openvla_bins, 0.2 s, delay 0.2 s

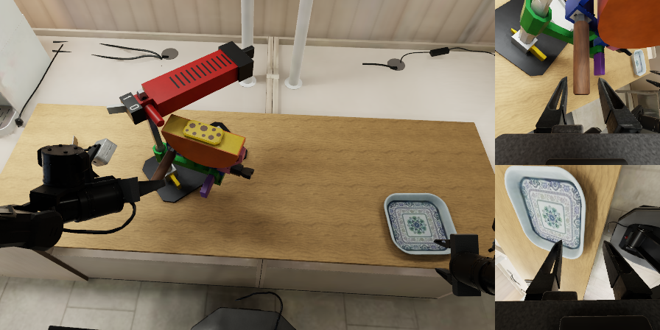R 399 189 683, -1 7 100, 0 100 -7, 48. L -186 38 659, 62 -14 77, 76 -9 -64, 38. Camera 774, 0 -53 -85

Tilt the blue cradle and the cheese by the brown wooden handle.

128 128 128 128 128 128 137 128 128 128 128 128 129 49
